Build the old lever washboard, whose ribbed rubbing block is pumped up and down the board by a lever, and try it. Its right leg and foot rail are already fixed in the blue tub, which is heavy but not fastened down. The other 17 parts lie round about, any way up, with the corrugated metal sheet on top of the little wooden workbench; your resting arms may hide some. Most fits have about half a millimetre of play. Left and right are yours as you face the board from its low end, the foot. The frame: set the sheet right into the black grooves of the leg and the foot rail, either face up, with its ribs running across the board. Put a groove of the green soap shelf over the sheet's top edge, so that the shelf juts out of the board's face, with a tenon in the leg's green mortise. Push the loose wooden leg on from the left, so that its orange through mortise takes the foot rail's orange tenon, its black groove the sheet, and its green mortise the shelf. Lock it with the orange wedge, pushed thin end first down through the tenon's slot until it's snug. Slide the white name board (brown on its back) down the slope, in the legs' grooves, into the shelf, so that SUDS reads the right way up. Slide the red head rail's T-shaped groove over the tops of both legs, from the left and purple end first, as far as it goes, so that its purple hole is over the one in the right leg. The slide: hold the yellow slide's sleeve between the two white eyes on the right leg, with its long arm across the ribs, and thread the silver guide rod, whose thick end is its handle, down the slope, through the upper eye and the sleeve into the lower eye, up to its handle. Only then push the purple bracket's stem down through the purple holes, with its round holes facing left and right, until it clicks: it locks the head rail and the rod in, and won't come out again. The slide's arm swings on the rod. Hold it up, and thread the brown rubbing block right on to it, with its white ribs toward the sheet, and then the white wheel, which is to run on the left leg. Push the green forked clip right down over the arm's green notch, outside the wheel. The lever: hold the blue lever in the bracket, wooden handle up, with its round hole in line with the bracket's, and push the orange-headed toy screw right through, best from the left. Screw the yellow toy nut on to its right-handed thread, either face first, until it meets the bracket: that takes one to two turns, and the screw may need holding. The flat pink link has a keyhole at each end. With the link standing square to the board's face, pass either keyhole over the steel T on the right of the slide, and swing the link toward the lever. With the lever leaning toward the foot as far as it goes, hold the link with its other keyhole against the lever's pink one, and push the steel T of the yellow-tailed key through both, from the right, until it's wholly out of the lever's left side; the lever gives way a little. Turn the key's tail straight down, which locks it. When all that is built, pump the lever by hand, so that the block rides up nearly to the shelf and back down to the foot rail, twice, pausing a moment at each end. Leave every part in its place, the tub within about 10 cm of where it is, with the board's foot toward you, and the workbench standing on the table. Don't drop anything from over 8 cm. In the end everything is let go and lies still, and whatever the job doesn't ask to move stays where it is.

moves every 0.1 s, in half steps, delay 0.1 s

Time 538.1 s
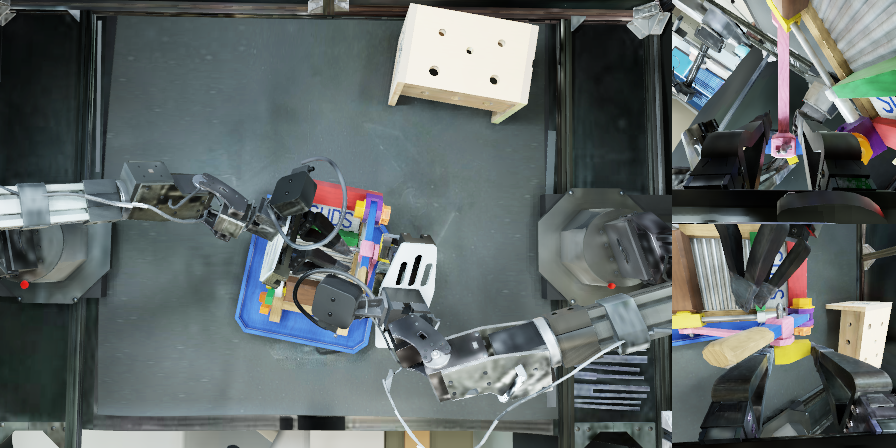C587 R519663251483584551517452586037 L508670245588529462516556581022

R500500500500500500510
hold
hold
hold
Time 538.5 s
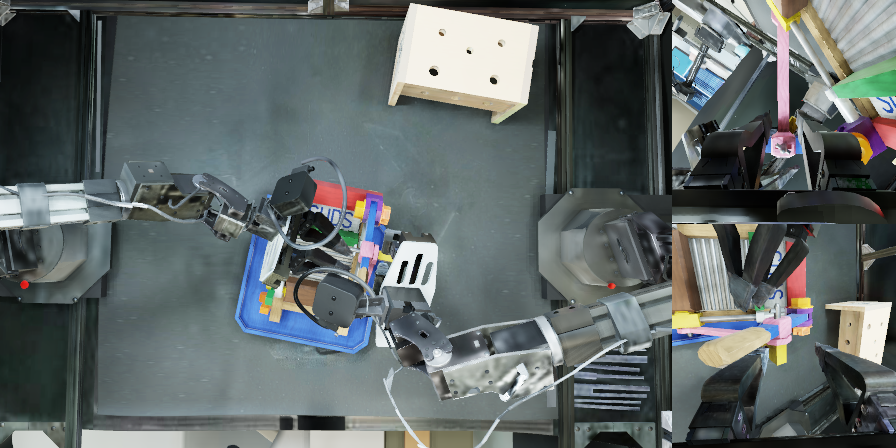C587 R519663251482584551517452586047 L508670245588529462516556581022

hold
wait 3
R502490491 L473488501
R504480488 L445476501
R505470481 L426464502
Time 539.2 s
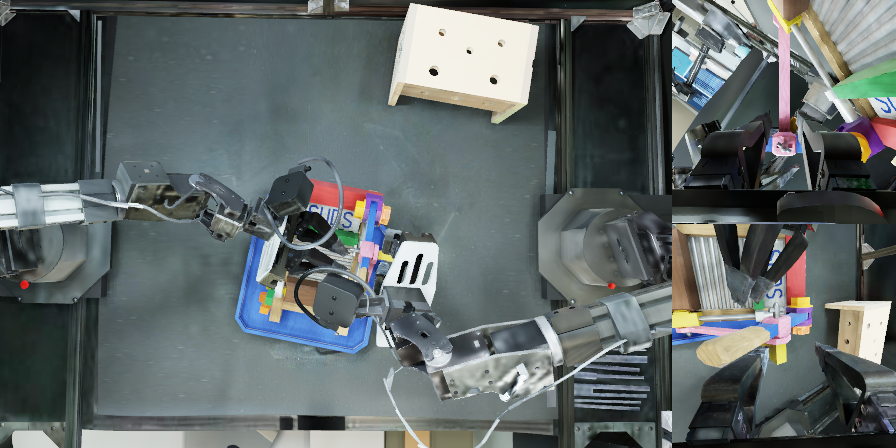C587 R520663251484584551517451586047 L504669245588529462516557581022

R501472480 L446474500
R499468479 L444476498
R499464479 L434478498
R501460477 L428472500
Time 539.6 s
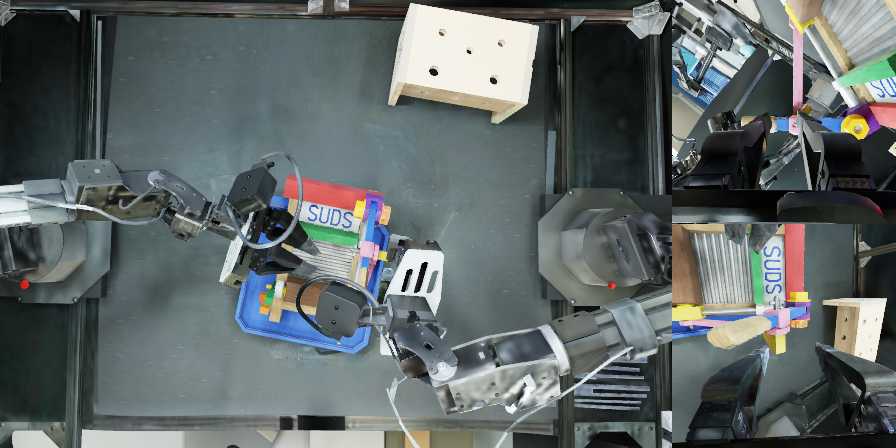C587 R521659248484584552517451585047 L493663245588528462516557581022

R501468480 L445480501
R499476486 L453486498
R498484490 L458490497
R498486493 L461490497
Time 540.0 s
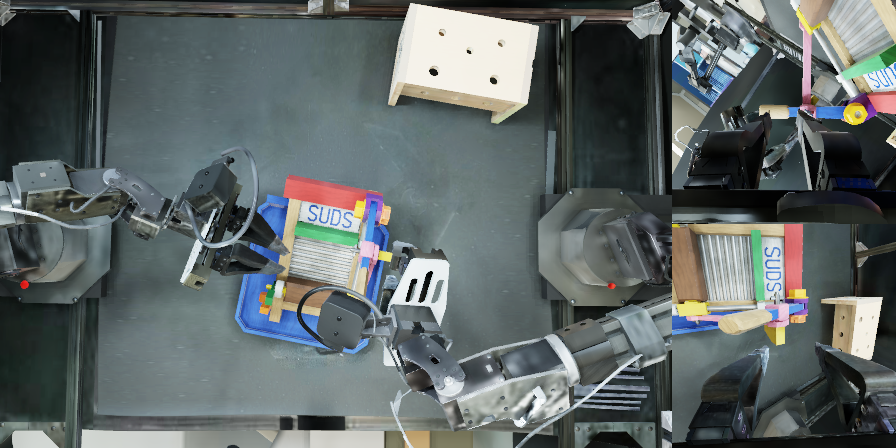C587 R521656247484584552517451585047 L484658245588528462517557581022

R498488493 L469494500
R496488492 L473498501
R496488492 L480500502
R497492495 L483504502
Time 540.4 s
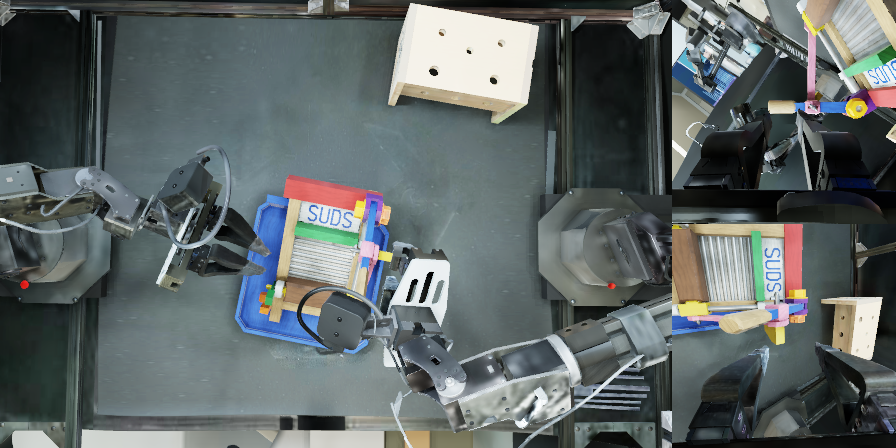C587 R521655246483584551517451586047 L479655245588528462517556581022

R498494496 L484504500
R500496497 L486504499
L486502499
L492504501
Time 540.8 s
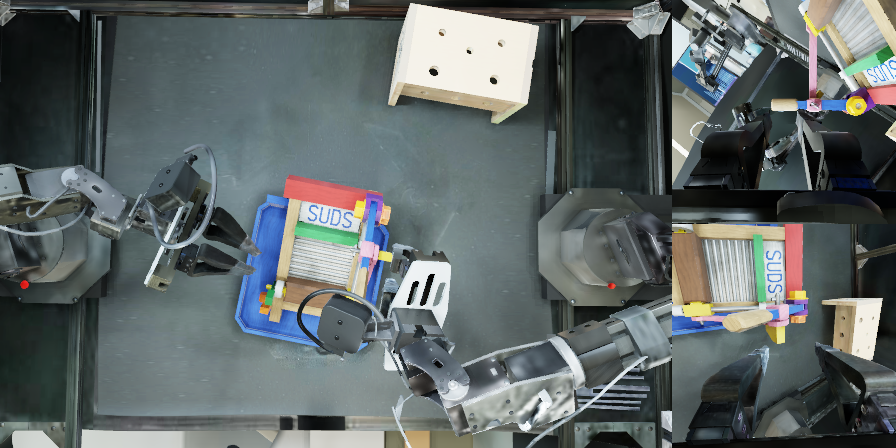C587 R521655246483584551517452586047 L476654245588528462517556581022

L496508502
L500510503
L502510501
L502508501
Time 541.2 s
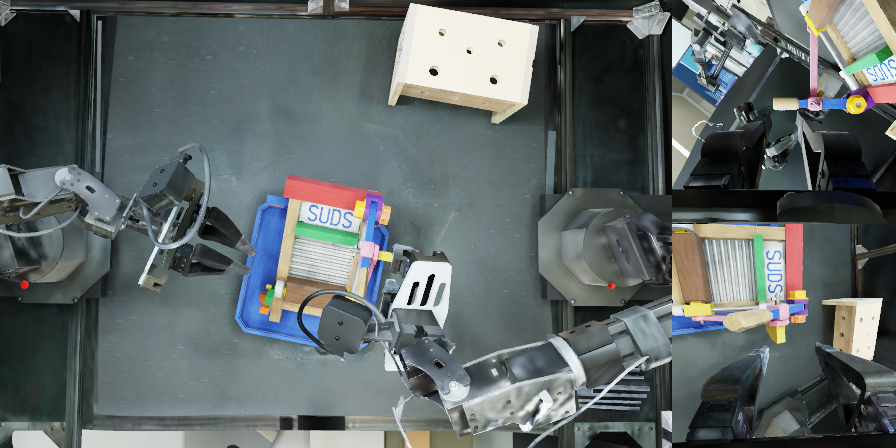C587 R521655246483584551517452586047 L475654245588528462517556581022

L502508501
L502508501
L502508501
L502506501
L502504501
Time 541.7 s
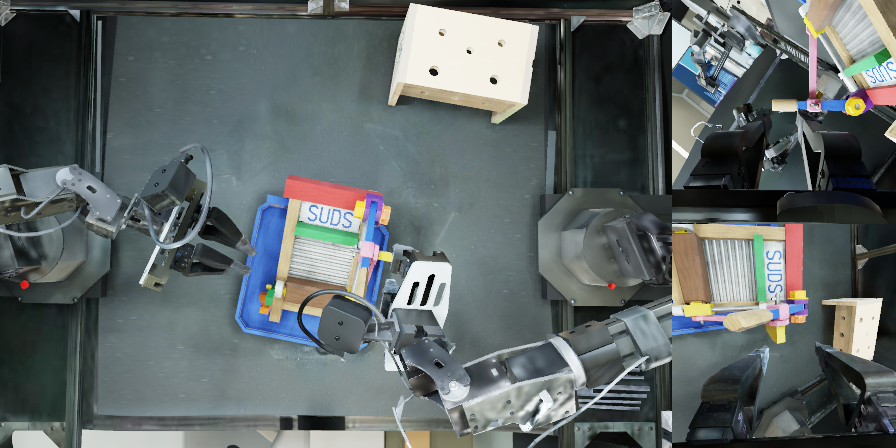C587 R521655246483584551517452586047 L475655245588528462517556581022

hold
hold
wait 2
R498460493508494506492 L507464488510498488500
R494416485515490510492 L513426477519498474500
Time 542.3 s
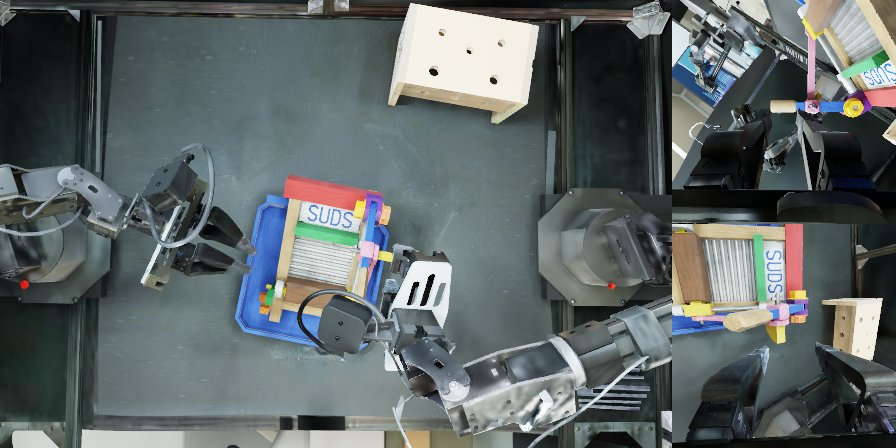C587 R521653246482584552517451585044 L476655246589528464516555582022

R492392475523484516495 L518392466526498465500
R490392471527482517500 L521376465526496462500
R490422474526484516500 L517380473522490466500
R491446477523486516500 L513390477520488472500
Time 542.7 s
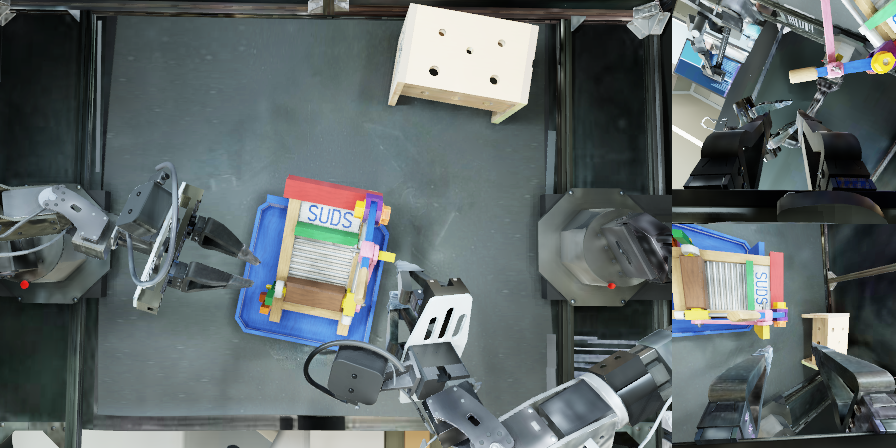C587 R519636241469573560512440579040 L479639241594517470522538590022

R491464480521488515500 L511398480516488477500
R489484478523486516500 L510398488515482484500
R489504476527484517500 L509400492516476490500
R492514481523488513500 L505418491511482493500
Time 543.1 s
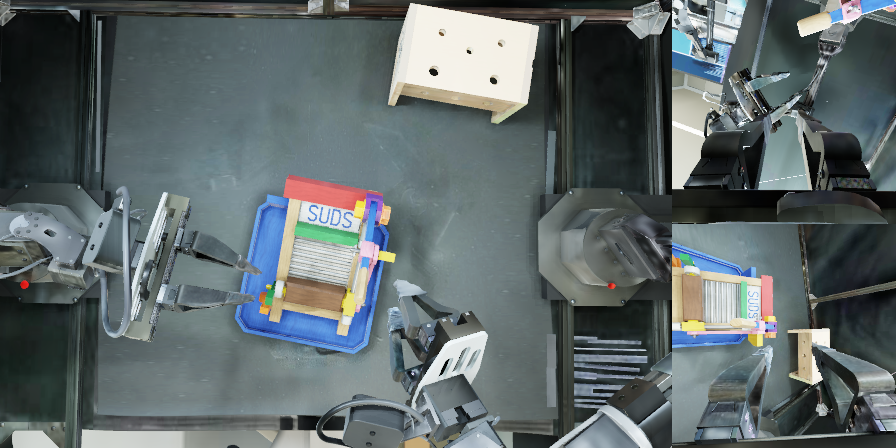C587 R518632236457561566511431571040 L481624240598512483514525596022

R494538479523486513500 L500440500509480502500
R491560480524486515500 L497452513508474509500
R494556482520488511500 L497460510509480508500
R494562482519488508500 L492474509510486510500
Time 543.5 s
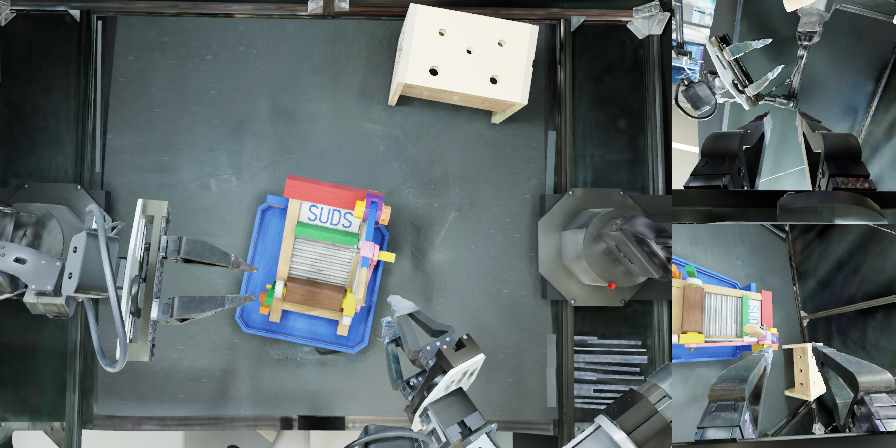C587 R517639232447550568512424564040 L481618241598518496500520598022

R491578485521490506500 L490490515510486513500
R493586484521490506500 L489496514507486516500
R496560489513492503500 L481508513509490523500
R498534496508496499500 L476520517512490530500
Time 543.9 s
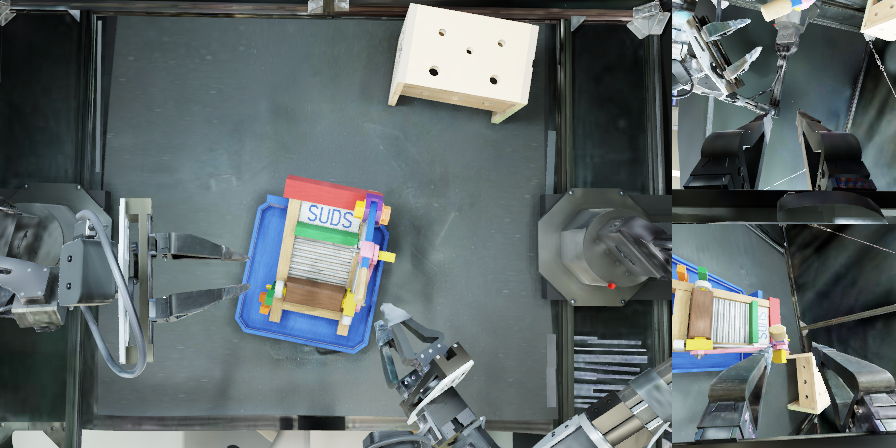C587 R516649230441541569513420559040 L479621244595530506490513599022

R499518502 L468534517511492537500
R500514503 L465538515510494539500
R500514503 L460540511508498540500
R500514503 L457542509507500539500
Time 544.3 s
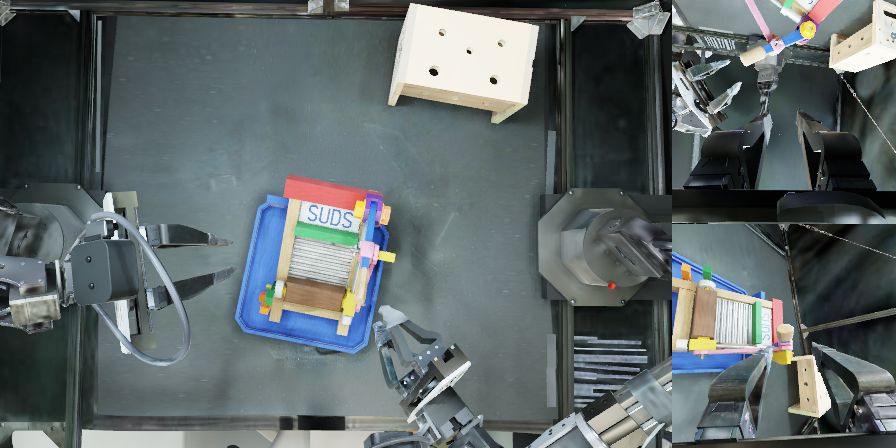C587 R515650230440541569512419558040 L472630248584553513483503599022

R500512503 L450542508504504539500
R500506503 L447542508504504539500
L443538510502506538500
L440536507501506537500
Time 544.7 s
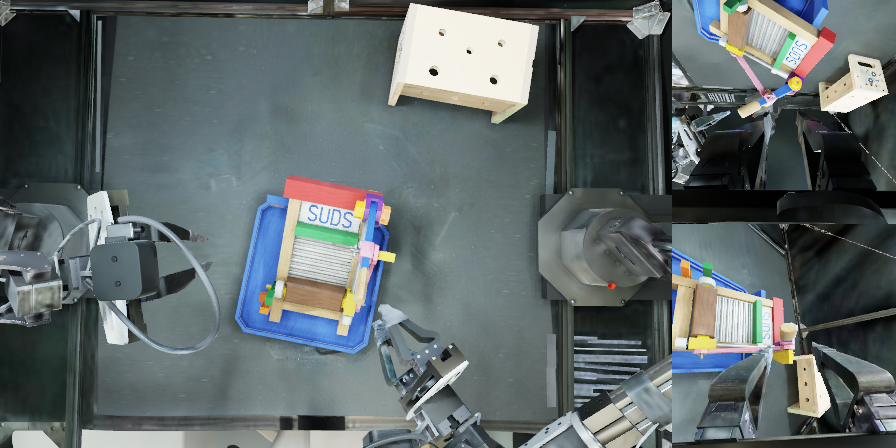C587 R515651230441540570512419557040 L462640249567574512487496599022

L437532505498508537500
L433532502497510539500
L438528503497510536500
L445522501494508529500
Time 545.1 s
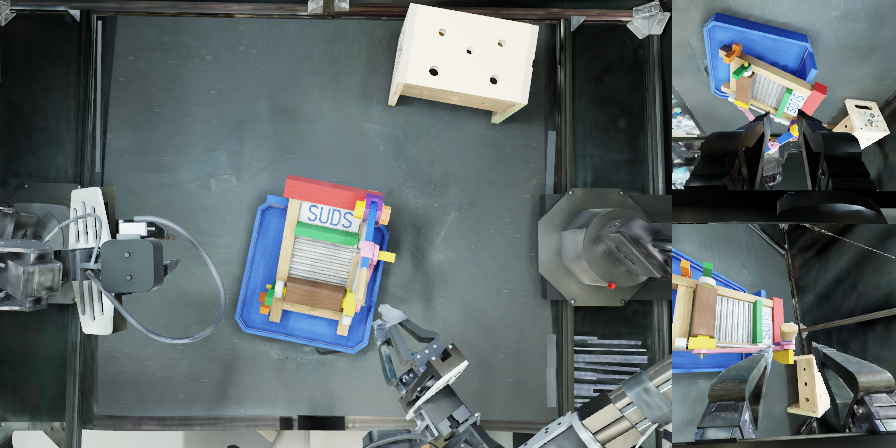C587 R515651230441540570512419557040 L449648249546588507495495600022

L455516502494506523500
L475506503497502513500
L479504504500502510500
L480504502498504509500
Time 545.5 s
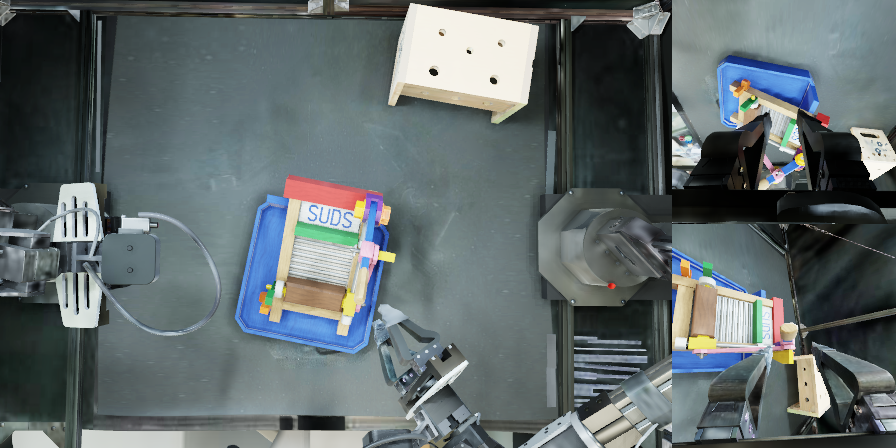C587 R515651230441540570512419557040 L443651249535593503498497600022

L479508504497502510500
L481508505498500509500
L482506503499502507500
L483506505499502507500
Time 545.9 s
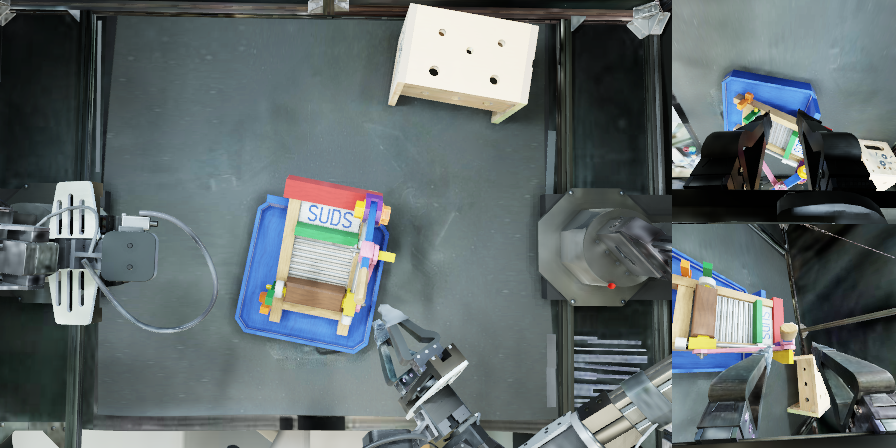C587 R515651230441540570512419557040 L439653249529596501500499600022

L485506506499502507500
L485506506499500507500
L489504504
L495500503
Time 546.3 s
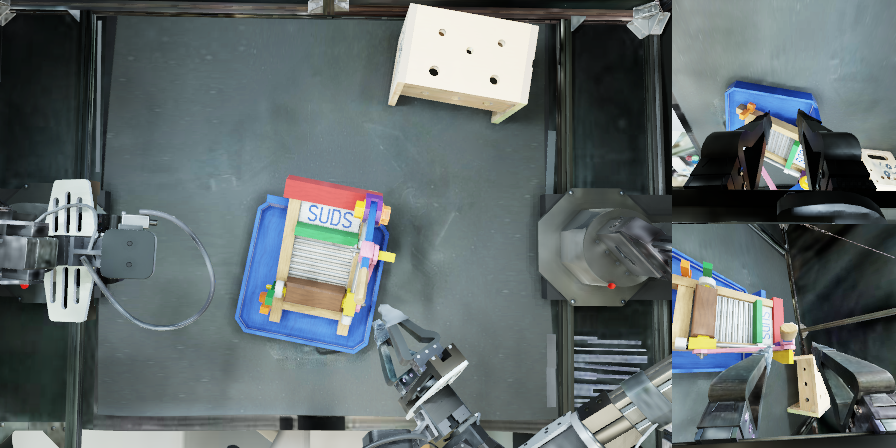C587 R515651230441540570512419557040 L437654250525597499500501600022

hold
hold
hold
hold
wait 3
